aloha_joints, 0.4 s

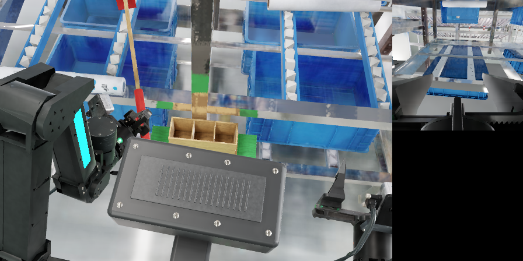R joints 1 3 0 0 1 -3, 247 -257 185, 100 -1 -7, 1 100 -4, 86. L joints -9 131 24 79 3 -54, 382 172 -38, 86 -21 -47, -26 62 -74, 20. Camera 6 -24 767, 41 8 -91, 19 -98 0
[-0.164, 2.293, 0.414, 1.377, 0.045, -0.943, 0.23, 0.018, 0.058, -0.009, 0.004, 0.023, -0.057, 1.00]

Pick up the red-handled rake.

[-0.154, 2.355, 0.436, 1.423, 0.055, -0.935, 0.00, 0.018, 0.058, -0.009, 0.004, 0.023, -0.057, 1.00]
